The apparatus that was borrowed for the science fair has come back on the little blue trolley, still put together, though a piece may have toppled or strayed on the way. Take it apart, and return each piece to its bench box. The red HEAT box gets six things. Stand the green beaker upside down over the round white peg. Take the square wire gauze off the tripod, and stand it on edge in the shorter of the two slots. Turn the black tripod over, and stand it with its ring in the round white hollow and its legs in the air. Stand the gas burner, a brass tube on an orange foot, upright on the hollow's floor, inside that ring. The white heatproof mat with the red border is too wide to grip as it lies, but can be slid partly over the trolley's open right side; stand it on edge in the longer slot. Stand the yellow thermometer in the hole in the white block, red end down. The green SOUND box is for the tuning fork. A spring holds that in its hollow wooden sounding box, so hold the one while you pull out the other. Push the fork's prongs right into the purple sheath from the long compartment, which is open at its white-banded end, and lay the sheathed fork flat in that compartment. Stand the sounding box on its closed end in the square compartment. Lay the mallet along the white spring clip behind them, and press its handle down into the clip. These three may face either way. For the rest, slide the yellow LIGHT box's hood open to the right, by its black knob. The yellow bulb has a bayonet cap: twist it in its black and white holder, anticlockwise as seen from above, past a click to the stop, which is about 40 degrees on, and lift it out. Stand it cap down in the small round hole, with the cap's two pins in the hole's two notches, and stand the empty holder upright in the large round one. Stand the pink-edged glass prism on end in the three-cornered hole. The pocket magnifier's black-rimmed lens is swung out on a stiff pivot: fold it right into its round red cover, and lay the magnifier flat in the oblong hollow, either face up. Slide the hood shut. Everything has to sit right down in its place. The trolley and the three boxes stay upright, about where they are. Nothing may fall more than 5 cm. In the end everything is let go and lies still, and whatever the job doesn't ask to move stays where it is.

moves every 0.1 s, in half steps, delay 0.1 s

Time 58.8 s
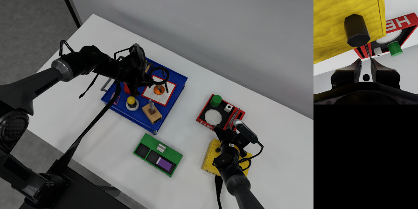C567 R571688306536567565429474566019 L494650337575566508482508598006

R501474506510516533500 L504434435481478476495
R502468508511518535500 L506436431476478475495
R500474507511512526500 L507452448481484479495
R498470508512512528500 L514462445476486479495
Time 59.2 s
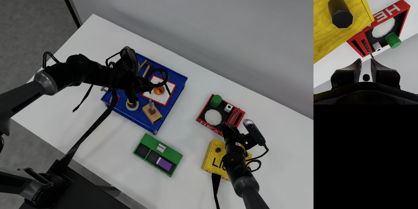C567 R573683306532569565442460571019 L494640327581557512472520594006

R498466508514514531500 L520468440469486479495
R500458507515516538500 L533474430460488479495
R501452509519520540500 L543480431456492480495
R501448509519520540500 L554492434453498483495
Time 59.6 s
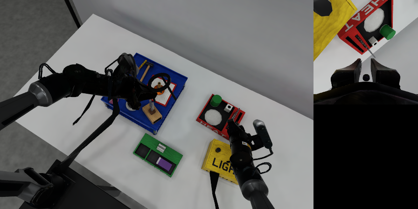C567 R574678307527569567456447572019 L498637319586550509468539587006

R500448507519520540500 L562502436451502487495
R467470507510500538500 L568516437452506493495
R438492508502484536500 L573524439451510496495
R433506509497478527500 L558514452465510495495
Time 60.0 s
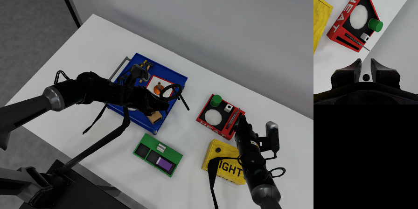C567 R573671307520568570475434571019 L508639310589547498469561573006

R453488507503488526500 L556516453468512498495
R476466507512502528500 L560522449467514499495
R491458508513508527500 L559522450468514500495
R494454506513508527500 L558528445469514502495
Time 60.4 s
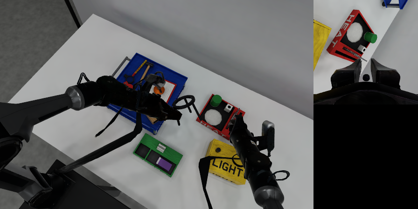C567 R568669307508569572484430569019 L517644304588546486472573562006

R492458502513508527500 L557532443469516502495
R489456502513508530500 L559534442469516502495
R488458500512508532500 L557538439470516504495
R488458500511508531500 L555538436471516505495
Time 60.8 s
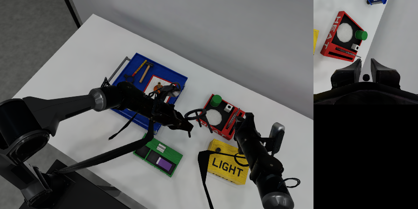C567 R569662308505564576499424565019 L526651297585545473473582551006

R487460498511508531500 L554540434471518505495
R487472498508502521500 L538524450479514503495
R488466495509504527500 L532524451480512502495
R490454494512508537500 L533526449480512502495
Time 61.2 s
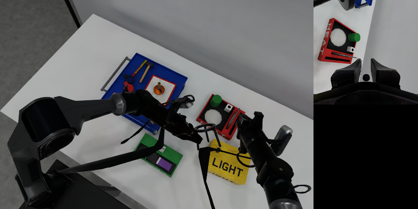C567 R569656307502561580513421560019 L533660289581545462472586541006

R489444490515512545500 L524516458485512502495
R488440488516512547500 L514504469490508499495
R485444486514510548500 L505490481494506497495
R481448483515508549500 L504488486498506497495
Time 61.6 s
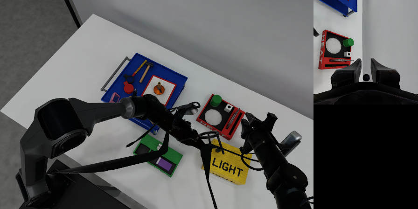C567 R570647305497554584535422552019 L536664285579544457470588536006

R477454481513508550500 L504488486498506497495
R475458477511506551500 L504488486498506497495
R476464475508506553500 L501492486
R475470473507504552500 L501494490
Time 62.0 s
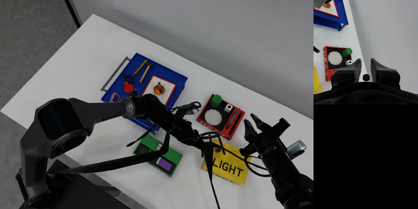C567 R569640301490547588558431544019 L537663284579543456472589536006

R475480468503504554500 L500498496
R473486465501502553500
R472498463498502552500
R468506461495502551500
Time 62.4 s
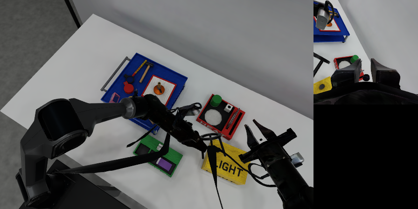C567 R567638295483543589576449539019 L537662283579542455473589536006

R467516459491502552500
R466522457488502551500
R464532454485502550500
R462540450482500548500
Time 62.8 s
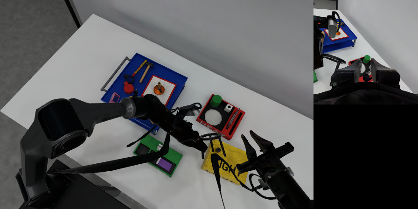C567 R564642288476543587589474538019 L537662283579542455473589536006

R463542452480498542500
R464536458483498535500
R468528465485498530500
R472518475490496522500
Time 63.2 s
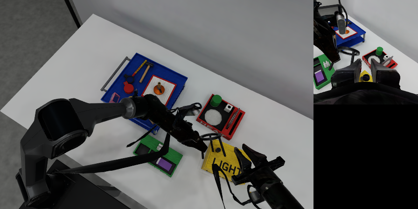C567 R561649280469547583593497537019 L537662283579542455473589536006

R475514480492496518500
R477512484494496517500
R478510485495496515500
R479508487496496514500
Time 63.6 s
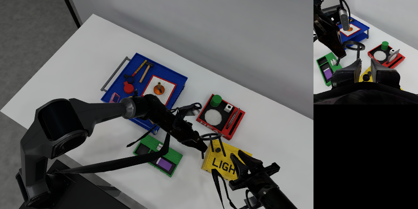C567 R559652277466549580593506536019 L537662283579542455473589536006

R480508486496494514500
R480508486496494514500
R479508487496496514500
R481506490495496512500
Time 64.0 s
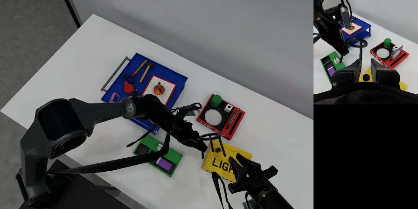C567 R558654275464550579593511535019 L537662283579542455473589536006

R483504494498496508500
R485498497500496507500
R486498499501494506500
R487496501501494506500
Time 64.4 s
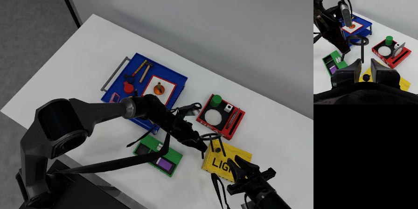C567 R557655274464551578593513535019 L537662283579542455473589536006

R487496501501494506500
R491498501500496504500
R496500500
hold
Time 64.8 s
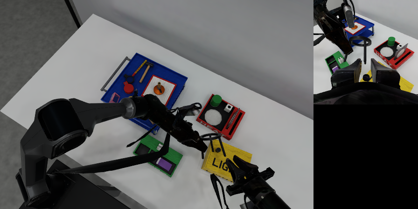C567 R556654274461550578592515537019 L537662283579542455473589536006

hold
hold
hold
hold
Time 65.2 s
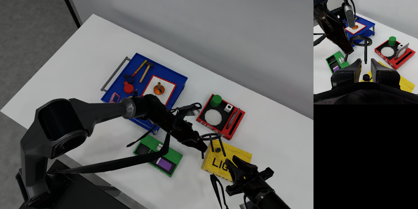C567 R555655274460549577592516537019 L537662283579542455473589536006

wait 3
R495508515
R490516527500502500500
R490518534
R492516530
R495512526
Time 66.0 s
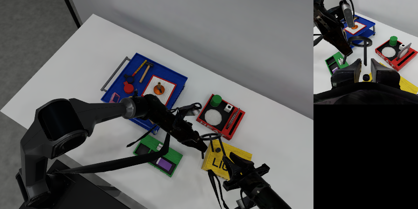C567 R554657277460550577592517536019 L537662283579542455473589536006

R496510521
R495510519
R494508517
R496506514
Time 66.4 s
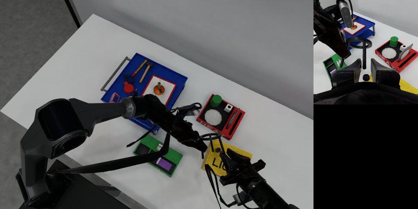C567 R553659280460550577592517536019 L537662283579542455473589536006

R498502504
R497498495500502500500
R499498494
R497498495
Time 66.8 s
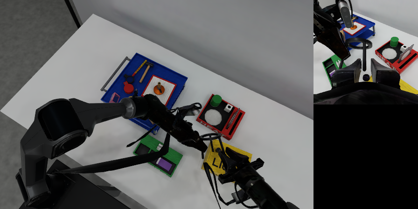C567 R553659281460550577592517536019 L537662283579542455473589536006

R497498495
R495498496
R495498496
R495498496
R498498497502502499481
R502498499502502499481
R500498500500500500494
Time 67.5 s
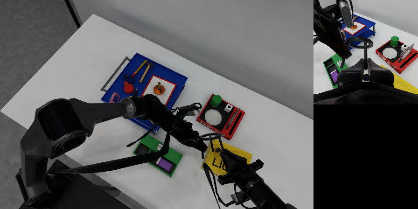C567 R552659280461549577592517536006 L537662283579542455473589536006

R501498502500500500495
R501498502500500500495
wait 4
L500500500500498500514
L500500500500498500512
L500500500500500500507
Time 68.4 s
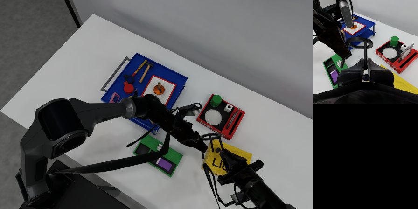C567 R552659280461550578592517535006 L537662283579542455473589536013

hold
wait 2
L476488514503500501500
L454476529506500499500
L459478524
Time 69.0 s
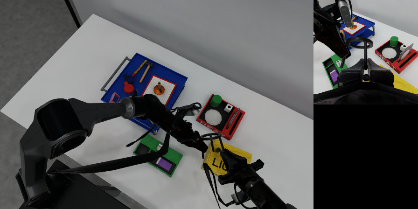C567 R552659280461550578592517535006 L536661284579542455473589537017

L457466530513502495500
L454458532520504491500
L453452530523506489500
R489506497499492491495 L458448536531504486513
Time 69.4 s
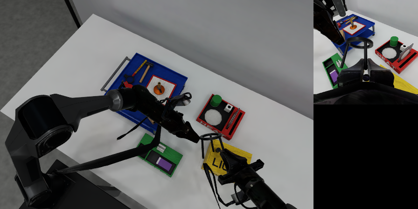C567 R552659280461550578592517535006 L529655291581543459476587543017

R479510496498482480495 L462446543538500485513
R474514495496474470495 L463446544542502485506
R475518494497472463495 L466448545545502485500
R480520493497472460495 L465458548546502487500
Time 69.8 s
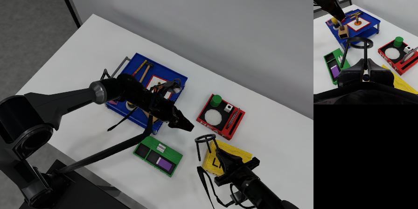C567 R549660280458554573589509544006 L523646298584542466485579560029

R484520496498472457495 L466462550546502487500
R489518497500472456495 L464470558548500491500
R495518499502472455495 L462476562549500492500
R498516501503472457495 L461486569551500496500
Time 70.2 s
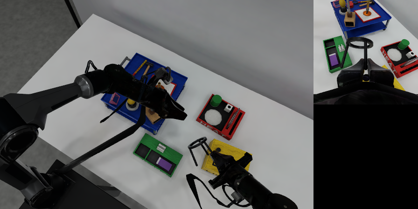C567 R545663279459564565580492559006 L518640306587543475491563577029

R501514502504474456495 L463494575552500498500
R506512503504474456495 L463506579549500501500
R510512506505476458495 L463516584549500504500
R510508506504482467495 L473516564537500504500
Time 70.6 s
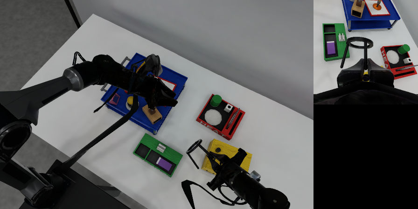C567 R543665279463571560566475571006 L511639318587547486493541591029

R511506507505484469495 L474530563532502507500
R512504509505484469495 L474546566529502511500
R513504511507484468495 L473554569529504511500
R516504512507484468495 L470560568526504513500
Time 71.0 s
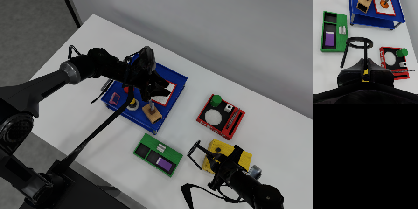C567 R543666279468575557554465577006 L507643328586551493494523597029

R517504513507484468495 L470564568524504514500
R518502515506484466495 L472568567524504514500
R516502512505488474495 L481550546515502510500
R516504512506490475495 L480552542512502509500
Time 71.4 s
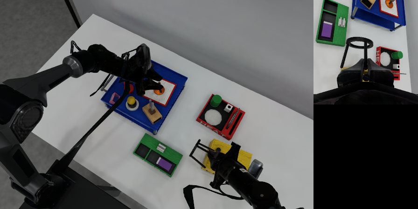C567 R544666281473578556540456580006 L502652338583556497496510599029

R517504513506488475495 L479560543513504511500
R519502517508486470495 L475570549514504513500
R522502522508482463495 L474572547514504513500
R524502525510478457495 L474568543512504512500
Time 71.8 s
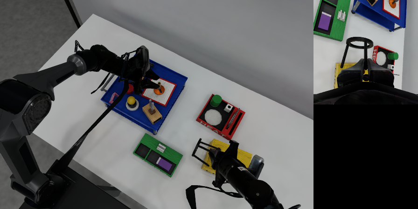C567 R545665282478579557529449581006 L499661344580560498499504600029

R526502529511476455495 L484546528507502508500
R524500530511474455495 L491526517505500504500
R524498533511472455495 L498512508
R525496534512472454495 L500506507
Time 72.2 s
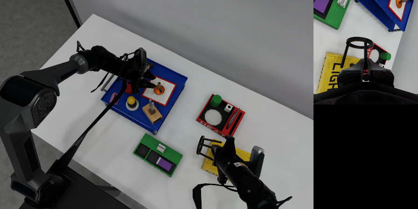C567 R548665285487580558506442581006 L496668348578563499501501600029

R524496537512472454495 L500506507
R524496537513472455495 L500506507
R523494540513472455495 L499506505
R521492541515472454495 L499504503
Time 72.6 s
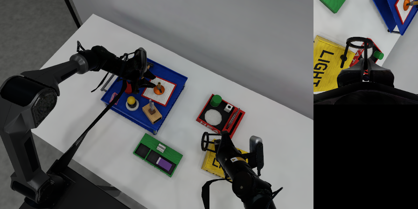C567 R550665290496579561480440577006 L496668348578563500501500600029

R522492542515470454495
R521490543515470454495
R519492545513470455495
R517492546513470455495
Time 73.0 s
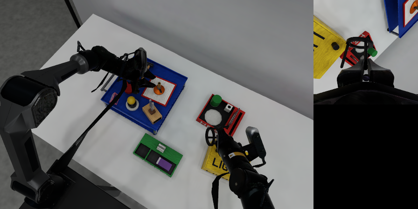C567 R553664295503576564455444569006 L496668349578563500500500600029

R517494546513470458495
R515496545513468458495
R510472552526478469495
R505446560539486480495
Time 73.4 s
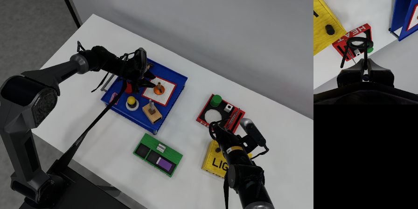C567 R555664300508573568434453558006 L496668349577563500500500600029

R501444553537492488495
R499462547528484481495
R501484541518476471495
R498498540514470464495
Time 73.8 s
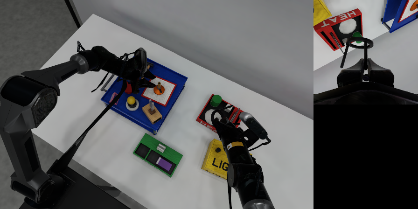C567 R556658307509561579426451546006 L496668349577563500500500600029

R500502539512468461495
R502506538512468461495
R502508536512466461495
R501514534510464462495
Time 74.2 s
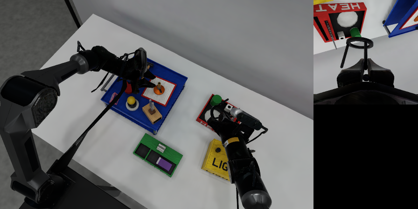C567 R555661312507557582411466531006 L496668349577563500500500600029

R502520531510464462495
R503528529508462463495
R502534524507462464495
R502544520505460465495
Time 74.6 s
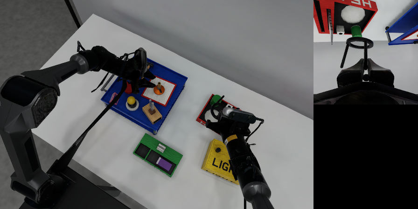C567 R556666316502555583402484513006 L496668349577563500500500600029

R502552515503458466495
R498558513503464473495
R496554509503470482495
R492546507505476488495
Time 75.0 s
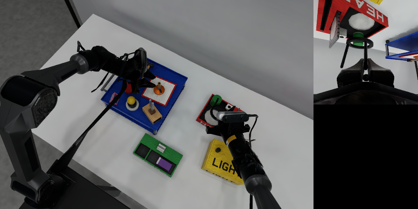C567 R558676317495557582400500494006 L496668349577563500500500600029

R494536506507480492495
R494524506508484493495
R494518506507488496495
R494514506506492499495
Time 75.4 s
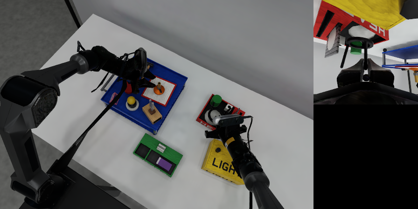C567 R558684317491558581401505486006 L496668349577563500500500600029

R495512507506494499495
R495510507506496499495
R497510506507496500495
R495510507507496500495
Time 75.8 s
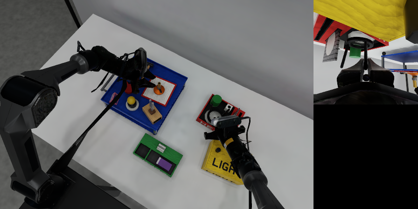C567 R558687317491558581402507484006 L496668349577563500500500600029

R494506506508496502495
R497500506508496502495
R495494507506498503495
R497494506506498503495
